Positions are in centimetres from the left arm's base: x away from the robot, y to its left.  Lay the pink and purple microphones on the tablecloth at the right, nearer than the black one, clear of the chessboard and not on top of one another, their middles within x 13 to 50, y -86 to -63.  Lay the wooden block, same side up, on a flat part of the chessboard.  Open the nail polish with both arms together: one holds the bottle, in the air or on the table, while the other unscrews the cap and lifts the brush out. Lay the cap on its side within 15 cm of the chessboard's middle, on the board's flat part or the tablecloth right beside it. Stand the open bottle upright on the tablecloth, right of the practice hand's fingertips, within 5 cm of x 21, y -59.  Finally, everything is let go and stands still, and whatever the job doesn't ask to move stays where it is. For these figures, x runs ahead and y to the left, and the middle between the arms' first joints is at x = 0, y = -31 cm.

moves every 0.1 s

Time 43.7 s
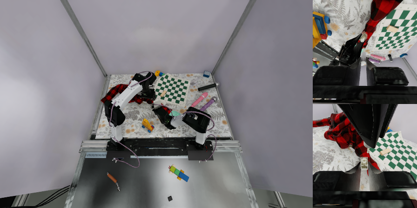C559 R492716376460516590589482542019 L494693373513599510524487596015

L495505498498498502490
L495505498498498503490
L496505497498498503490
L496505497498498503490
L495505498498498503490
L495505498498498503490
R501500495 L495505498498498503490
R503500491 L495505498498498503490
R512494484 L498507502501501504490
R518485478500499501490 L501509505503503506490
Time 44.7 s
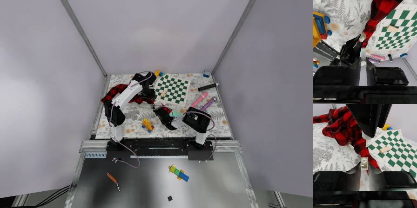C559 R495718373460518590588481543019 L494693373513599510524487596015

R529466474500497503490 L511513515511511510490
R537451475499496504490 L520518525518518514490
R551451478497493503490 L531526538526527518490
R561460481494491501490 L536533548531532522490
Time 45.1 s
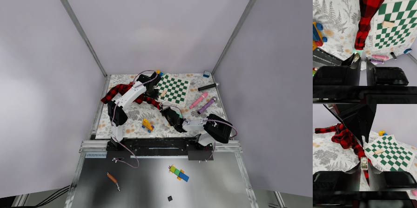C559 R507699367455511589588487546019 L500695377508597523541476588015

R574485482491488497490 L537534555536534524490
R576506479488485494490 L538530559539536524490
R575525473485481492490 L539525561541536524490
R572534469484477491490 L538527561541536525490
